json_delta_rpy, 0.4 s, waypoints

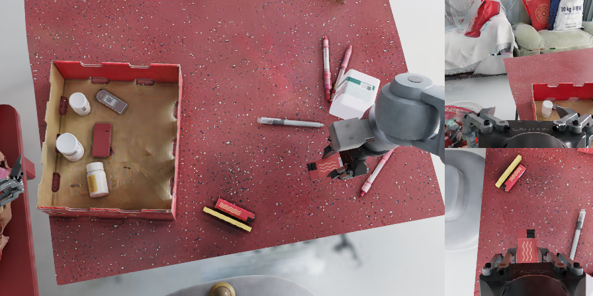R 328 -240 110, -2 25 -97, 100 5 -1, 34. L 425 334 242, 80 -20 -56, -24 -97 0, 101. Camera 110 0 1279, 24 -4 -97, -18 -98 0

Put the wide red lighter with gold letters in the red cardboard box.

{"right": {"position": {"x": 79.6, "y": 135.8, "z": 23.6}, "rotation": {"roll": 0.3, "pitch": -0.2, "yaw": -6.1}, "grip": 0.20}}
